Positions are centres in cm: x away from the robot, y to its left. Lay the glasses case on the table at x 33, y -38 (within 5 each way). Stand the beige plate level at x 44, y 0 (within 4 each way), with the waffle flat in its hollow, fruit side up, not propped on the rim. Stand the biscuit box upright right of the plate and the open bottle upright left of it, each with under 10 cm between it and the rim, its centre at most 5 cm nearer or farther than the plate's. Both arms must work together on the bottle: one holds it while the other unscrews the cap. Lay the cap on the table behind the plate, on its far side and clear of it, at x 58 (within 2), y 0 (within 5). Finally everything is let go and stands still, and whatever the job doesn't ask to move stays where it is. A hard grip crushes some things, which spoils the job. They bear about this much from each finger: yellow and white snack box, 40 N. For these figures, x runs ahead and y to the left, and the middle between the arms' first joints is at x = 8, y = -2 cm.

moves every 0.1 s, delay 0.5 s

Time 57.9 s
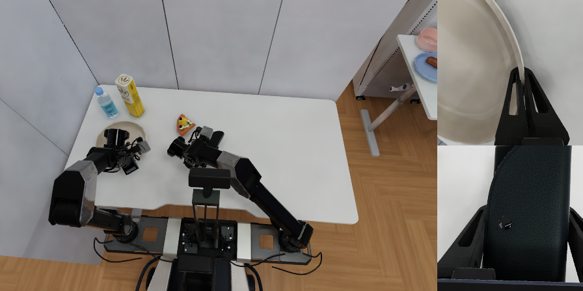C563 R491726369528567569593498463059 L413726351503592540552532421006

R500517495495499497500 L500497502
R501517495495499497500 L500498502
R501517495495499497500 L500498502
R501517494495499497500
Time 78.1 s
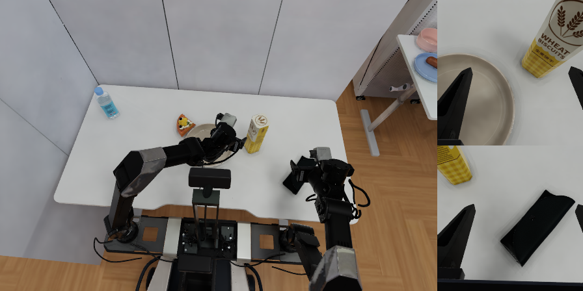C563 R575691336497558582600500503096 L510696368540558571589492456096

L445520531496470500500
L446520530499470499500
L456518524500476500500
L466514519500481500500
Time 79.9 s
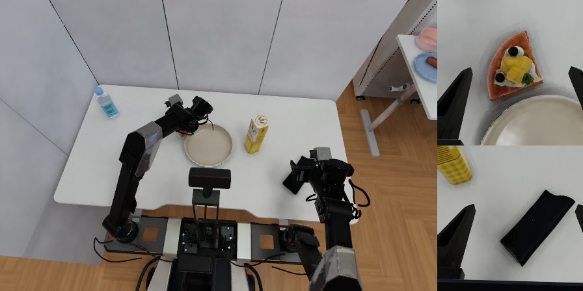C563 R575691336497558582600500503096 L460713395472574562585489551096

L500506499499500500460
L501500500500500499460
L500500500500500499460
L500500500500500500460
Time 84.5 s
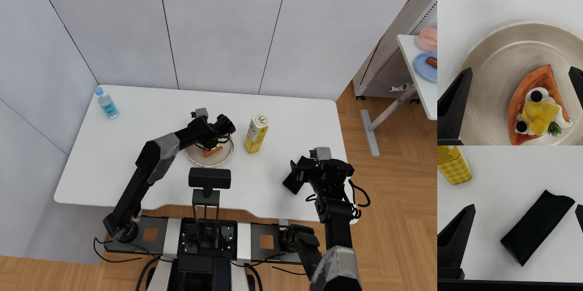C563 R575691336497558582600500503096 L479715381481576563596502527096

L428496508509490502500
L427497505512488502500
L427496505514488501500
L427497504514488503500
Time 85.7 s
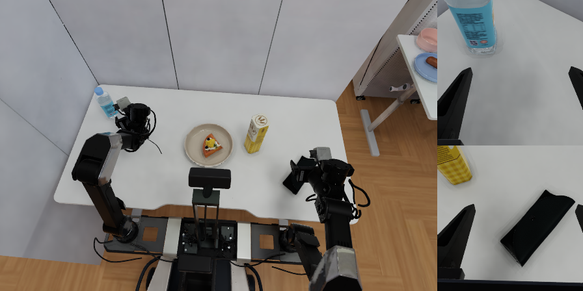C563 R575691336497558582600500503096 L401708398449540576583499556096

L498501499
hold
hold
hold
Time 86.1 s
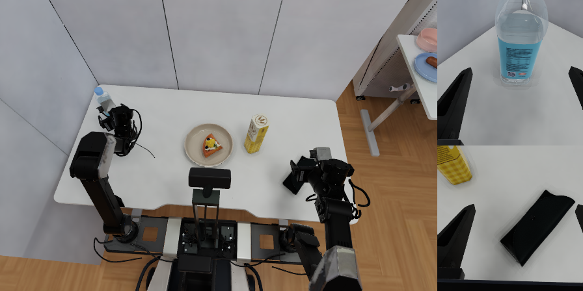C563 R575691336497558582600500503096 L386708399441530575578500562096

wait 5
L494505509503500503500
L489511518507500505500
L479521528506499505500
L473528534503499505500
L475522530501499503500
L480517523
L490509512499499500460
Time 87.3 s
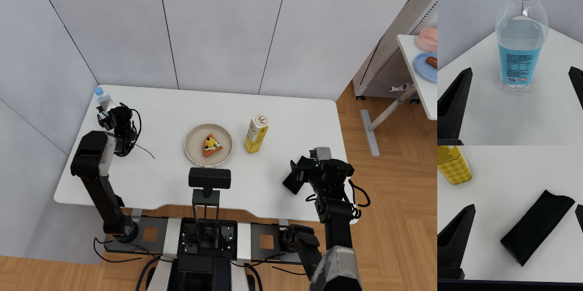C563 R575691336497558582600500503096 L384707401440524576579499562096

L496503505500499500460
L500502502500500500460
L500500501500500500460
L500501501500500500460
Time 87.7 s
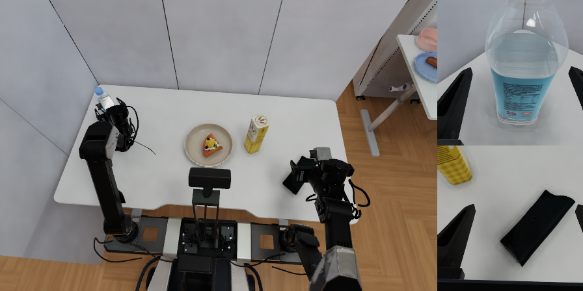C563 R575691336497558582600500503096 L376714412439517577578500562096

L500500501500500500460
L500501501500500500460
L500493501
L500485500
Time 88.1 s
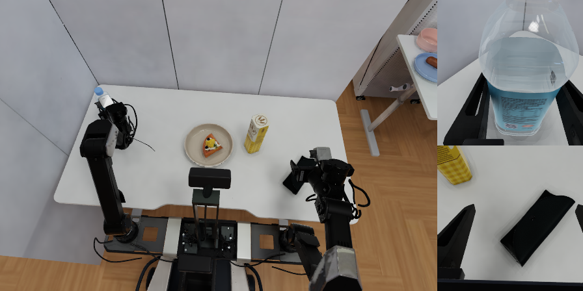C563 R575691336497558582600500503096 L375715414439517577578500562058

L500479500
L500474500
L500475501504500501490
L500476501506500501490
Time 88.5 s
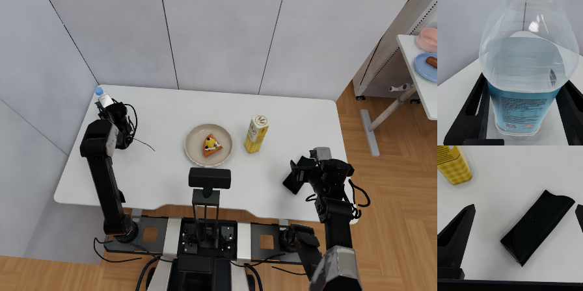C563 R575691336497558582600500503096 L374715414439517577578500562058

L500480501506500501490
L500482501505500500490
L500483501505500500490
L500482502505500501490
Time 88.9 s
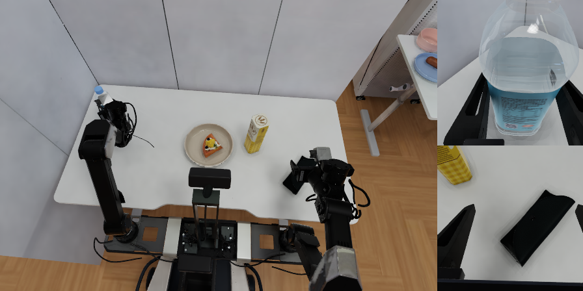C563 R575691336497558582600500503096 L375714414439522576578503562058

L500485502505500501490
L500491501503500500490
L500497500
hold
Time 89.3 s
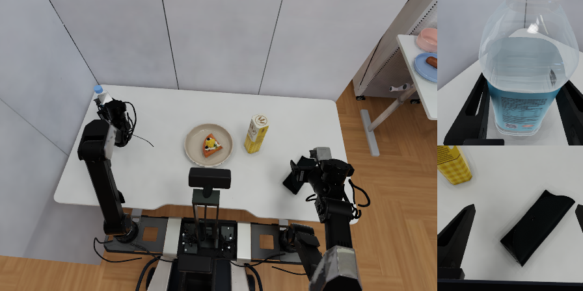C563 R575691336497558582600500503096 L375713414439522576578503562058

hold
hold
hold
L513498492500503501490
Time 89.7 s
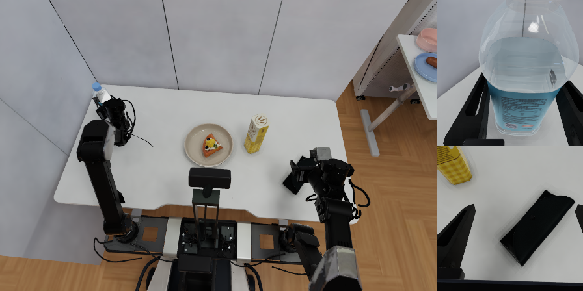C563 R575691336497558582600500503096 L375709414439518577579501562058

L527495484499507502490
L544491475499511503490
L552487471500514503490
L555486468500515503490
L554486467500515504490
L554487467499516504490
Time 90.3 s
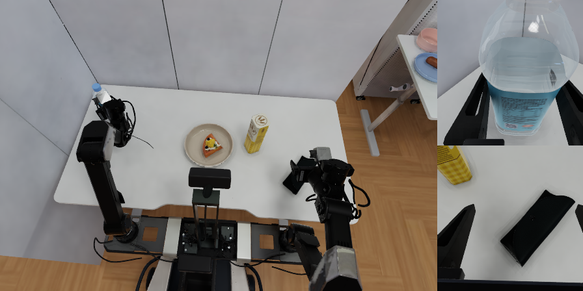C563 R575691336497558582600500503096 L376709412440518578579502561058

L554488468499516503490
L554488467499517503490
L554490467499518504490
L553492466499519504490
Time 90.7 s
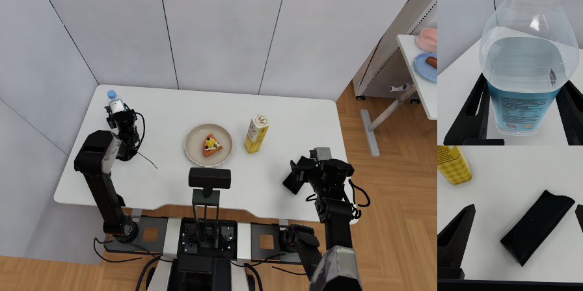C563 R575691336497558582600500503096 L395706401454517587589507546058

L553493466498520504490
R494500499498501506500 L553494465498522505490
R488499498495503511500 L553494464498523505490
R480498497490504516500 L553496463498524505490
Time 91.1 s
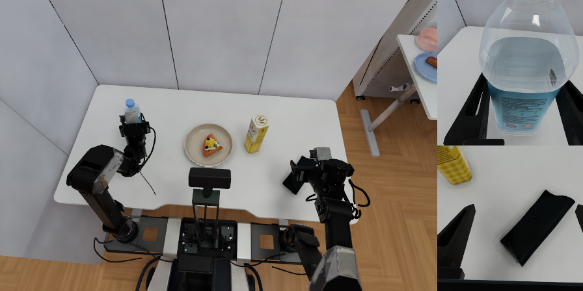C563 R575691336497558582600500503096 L415702388473517595596513525058

R473498496486504520500 L553498463498525505490
R467497495483504521500 L552499463498525504490
R463496493481505521500 L551501462497525505490
R460495492480505519460 L551502462497524505490
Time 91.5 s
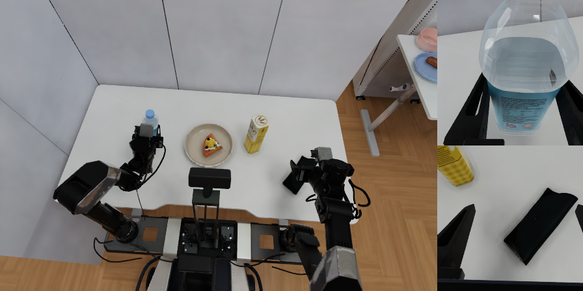C563 R574691335497559581600506500096 L435700375498519598598520498058

R458496492479505517460 L552500463498524505490
R456496491479506514470 L553503463498524505490
R455497490479507512489 L553507464497524505490
R453496488480508511500 L554513466497524507490
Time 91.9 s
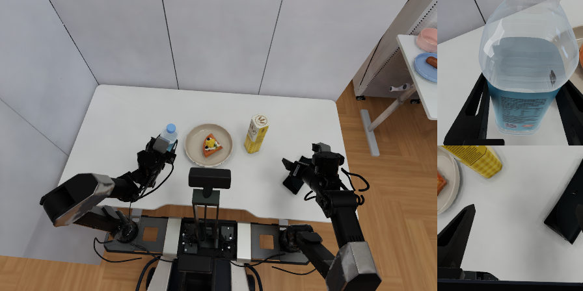C563 R563690333485570569592535484096 L454699360528523593590527466058

R454496487481511510500 L554517467497524508490
R452496485482513509500 L554522470497525509490
R452496484483514508500 L553526472497526509490
R454496484486513507500 L543527480497520508490
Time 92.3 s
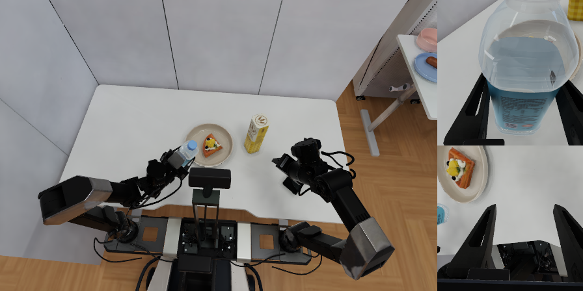C563 R548688330473582550576551459054 L473699346555528579573531438058

R457497484487513506500 L534527486498516508490
R466498486490509504500 L519519493499509506490
R474500488493506503500 L507511497499503503490
R486500493497503501500 L501505499
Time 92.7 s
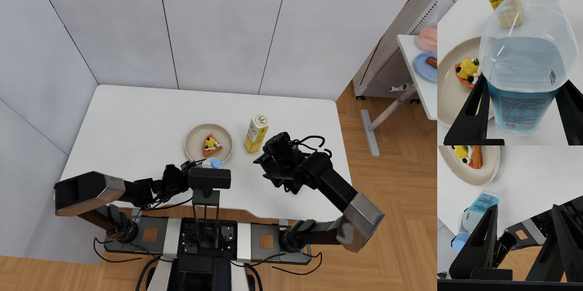C563 R530686325467588534554548431052 L493703333576535555544534417057

R495501497 L501502499
R499501499 L501502499
L501502499
L501502499
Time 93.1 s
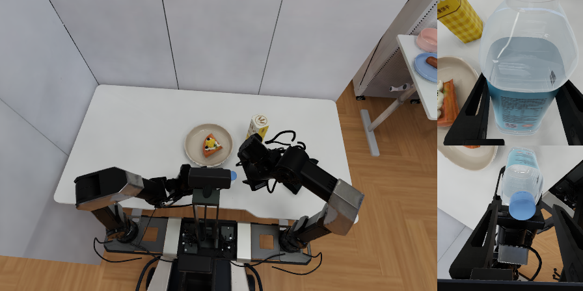C563 R515684320464590526535539415052 L504710328582542539525535410057

L501502499
hold
hold
hold
hold
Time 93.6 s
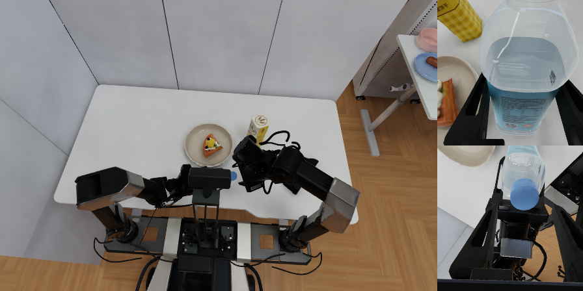C563 R513684320464590526533538414052 L504711328582543539525535410057

hold
R496509502
R492519503
R492521503
R494517503
R496509502500500500460
R499503501500500500460
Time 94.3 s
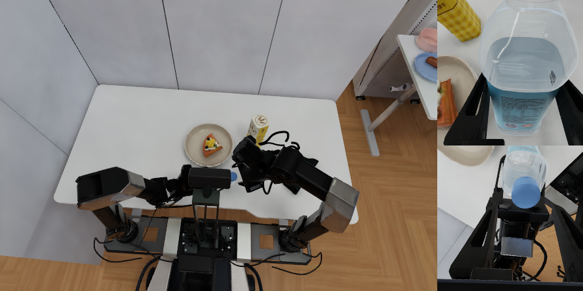C563 R512685320464590526534538414052 L504711327582543539525535410057

R499500501500500501463
R499500501500500501471
R500500501500500501471
R500499501500500501471
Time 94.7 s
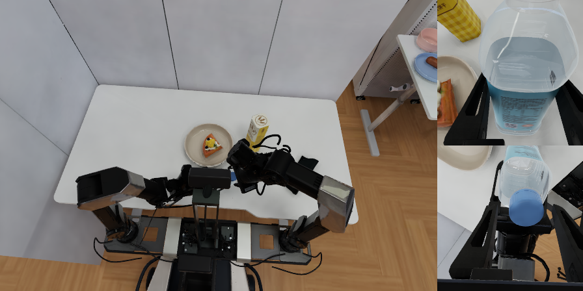C563 R510692321464590525534538414045 L504711327582543539525535410057

hold
R499499500505489498490
R499499500509478495490
R500500500513468492490
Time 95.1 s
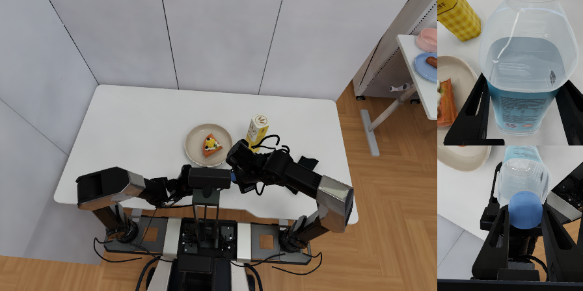C563 R509692321464590525534537414030 L504711327581543539525535410057

R500500500516461490490
R500499499517458489490
R500499499518456489490
R501499499518456489490
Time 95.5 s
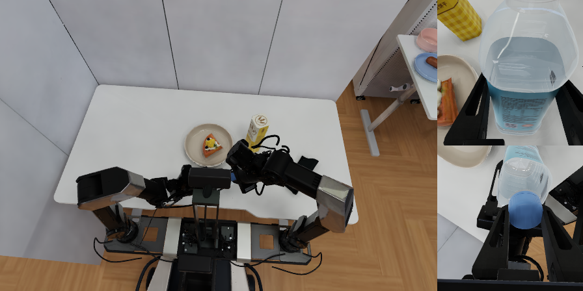C563 R509692321464590526545540420030 L504711328581543540525535410057

R502498500518456489490
R502497499518456489490
R501496499518456489490
R502495499517457489490
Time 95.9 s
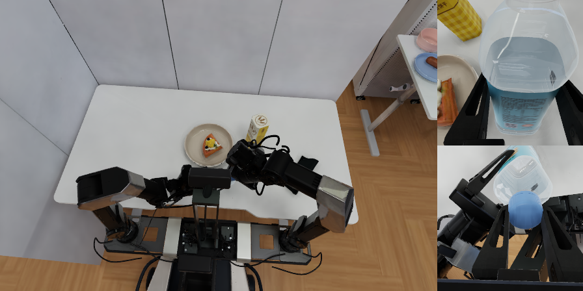C563 R510692321464590525586543471030 L504711328581543539525535410057

R502495499517459489490
R502495499513467491490
R503494498510474493490
R503492498505487497490
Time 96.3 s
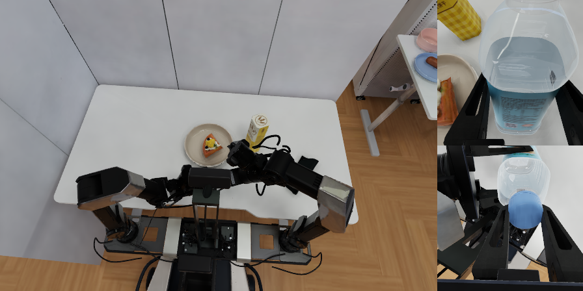C563 R510692321464590525587523544030 L504711328581543539525535410057

R504491498
R503493498
R503493498
R504492498
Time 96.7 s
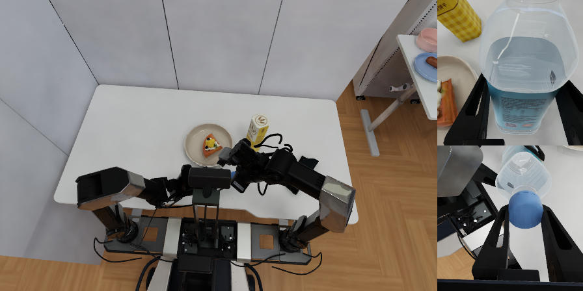C563 R511690320464590524551497586030 L504711327582543539525535410057

R503495499
hold
hold
hold
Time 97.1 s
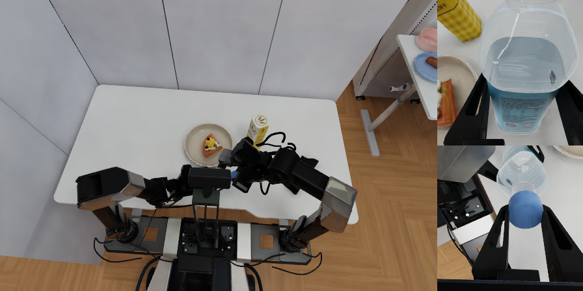C563 R512687320463590524544494589030 L504711327582543539525535410057

hold
hold
hold
L488492506499501498490
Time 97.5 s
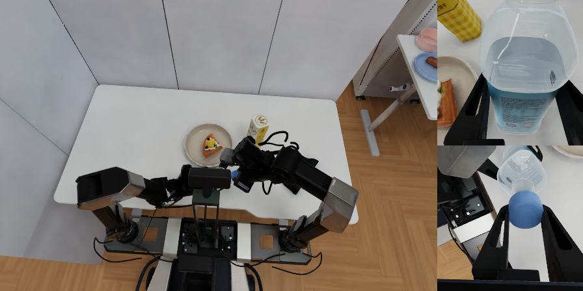C563 R513685320463589525544494589030 L504711327582543539525535410057

L476483512497502496490
R497506514501505499490 L459473525497499493490
R494511529501509499490 L450467532497498490490
R491519548501515499490 L445472539497495490490
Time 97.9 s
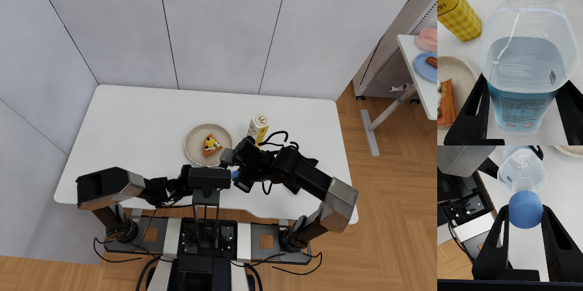C563 R513685319463590524544494589030 L504711327582543539525535410057

R489524559502520499490 L445480543497493491490
R489527565503522500490 L445492545496491492490
R489528565503521502490 L446501546495490493490
R489528566504522504490 L447508546494491493490
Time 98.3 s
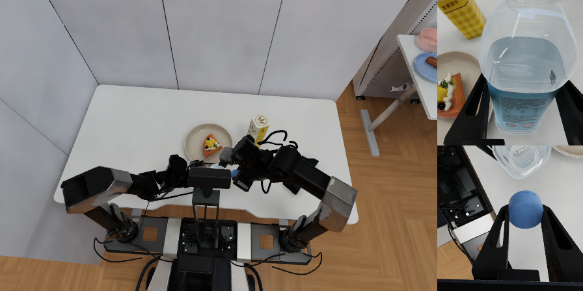C563 R512686322464590526547494588030 L495705332586540532522528407057

R489528565505522505490 L447513545494493493490
R489529564505521505490 L447521543493495492490
R490529565505522505490 L447526543493497492490
R489530565506522505490 L456534536493498493490
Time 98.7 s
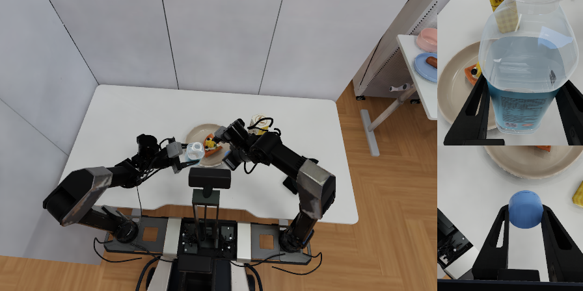C563 R508694345471588537568492572030 L476698348589531535531519407057

R489530564507520505490 L464539530493499494490
R489533561507518505490 L479538516493501496490
R490536559507518505490 L488535509494499498490
R492539545505513504490 L496521501497500499490
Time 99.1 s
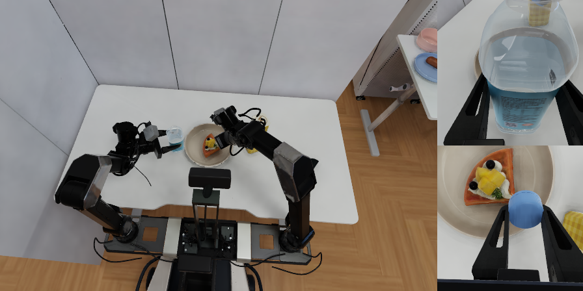C563 R504705370478583551588494547030 L458700364590522537536510407057

R494540533504509502490 L498512498497501499490
R498533519502505501490 L499504497498501499540
R499524511 L499502498498500499540
R502511505501501500514 L499503498498500500533
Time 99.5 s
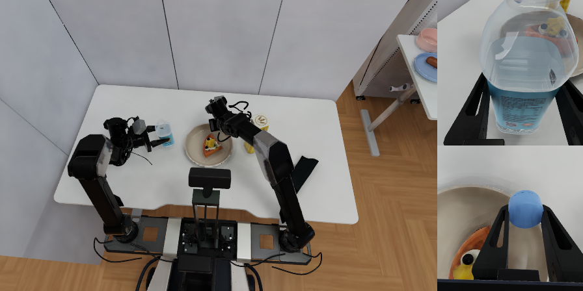C563 R500716395489576564598498520030 L446711374591518537537503407057

R502504502500501500513 L499507498496500500513
R501500501500501500510 L499506498497499500500
L499504499
L499503499
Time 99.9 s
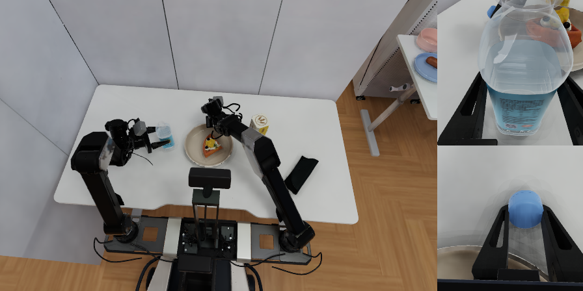C563 R498731407493573568600500510030 L446714375592517536536503407074

L500502499
hold
hold
hold
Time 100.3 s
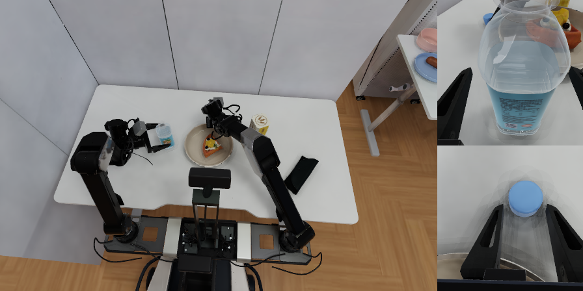C563 R498732407494573568600500509041 L446714374592517536536503407096

hold
hold
hold
R500485500 L489500497
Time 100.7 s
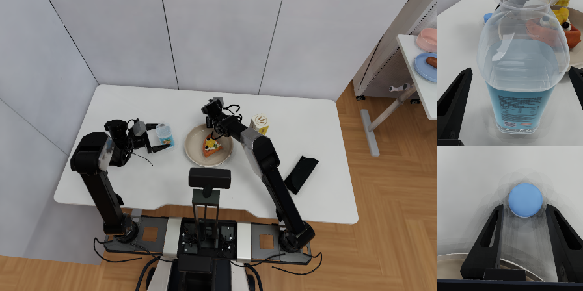C563 R498732407494573568600500509041 L446714374592517536537502407096

R499471501 L479500493499501501500
R500454499505500503500 L471496491
R502445495509501505500 L469489490
R504450491509500506500 L474487491499498501500
R503457491509498507500 L480487492497497502500
R502478493505498504500 L484486492497498502500
R500493496 L485487493496499502500
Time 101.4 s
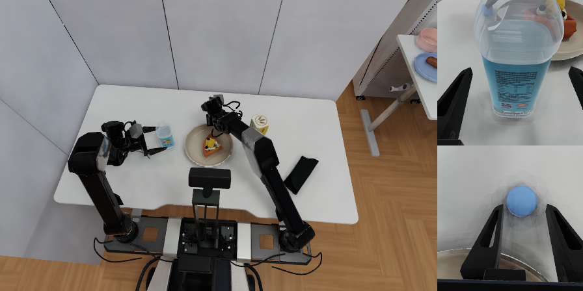C563 R499727407495573568600500508041 L441716372592519535535500406096

R498500498 L485487494494499502500
R497501498 L486487495492499501500
R497500498 L487489495493499500500
R497500499 L488490496494499500500
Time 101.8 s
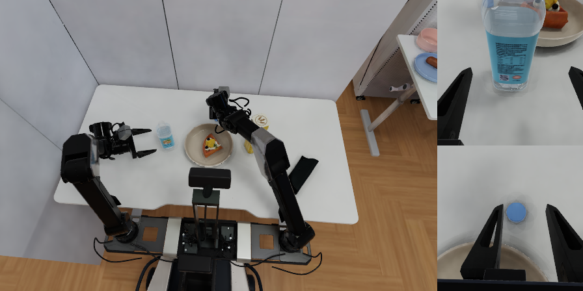C563 R501709406491564576600506507041 L432714367591523535536498407096

R498500499 L492495499496499500500
L496498501
hold
hold
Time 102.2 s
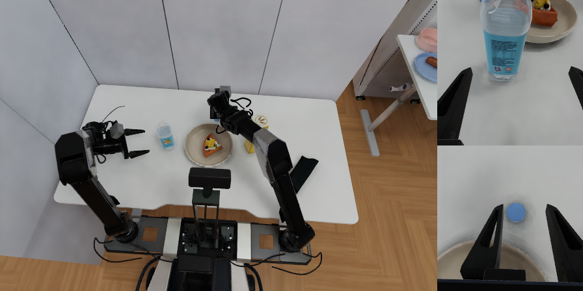C563 R502708405490563577600507507041 L427708364590527533536493407096

hold
hold
hold
hold
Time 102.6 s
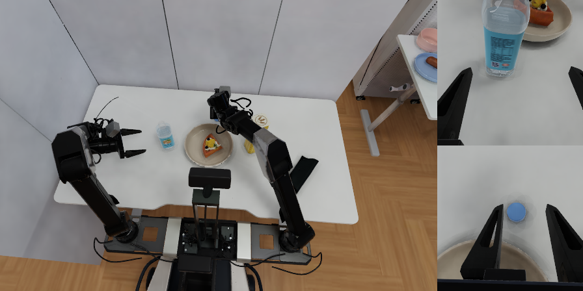C563 R501708405490563577599507508041 L425707363590529532537488408096

hold
hold
hold
hold
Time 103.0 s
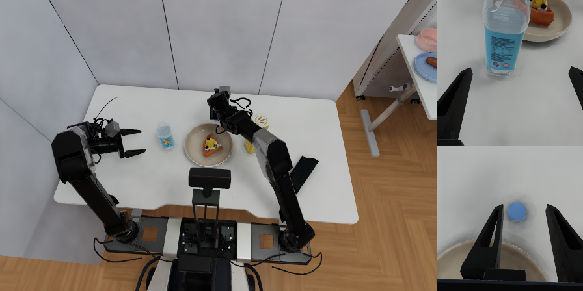C563 R501708405490563577599507508041 L425707363590529533537489408096

hold
hold
hold
hold
